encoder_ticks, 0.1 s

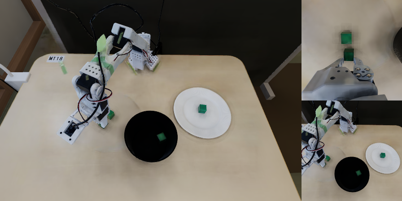R joints 28 39 -35 80 86, 244 -122 32, 6 -4 -100, 57 82 0, 19. Camera 441 -11 456, -54 6 -84, 5 100 4
2363,2494,1650,2962,3031,19

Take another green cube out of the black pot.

2362,2513,1657,2951,3025,0
